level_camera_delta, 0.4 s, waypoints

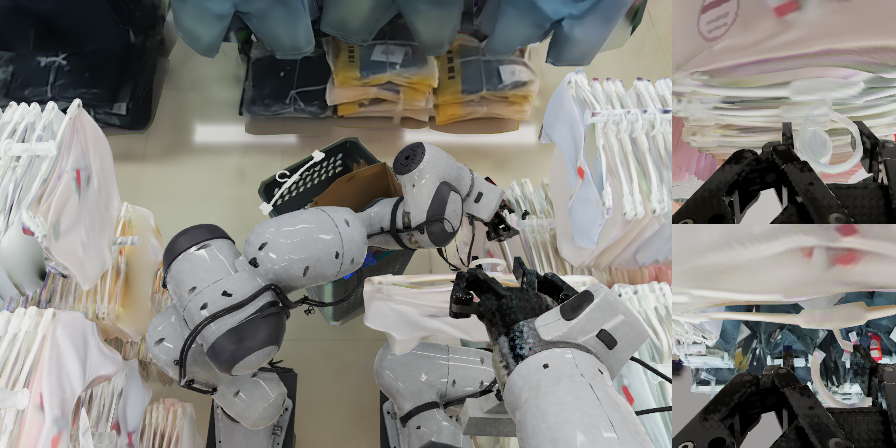R 183 614 273, 2 61 79, -100 1 2, 46. L 351 1033 564, 69 72 3, -5 0 100, 47. Camera 1996, -1 88 48, 100 1 0

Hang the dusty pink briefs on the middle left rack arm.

R501490513500500500460 L486436560500501500460
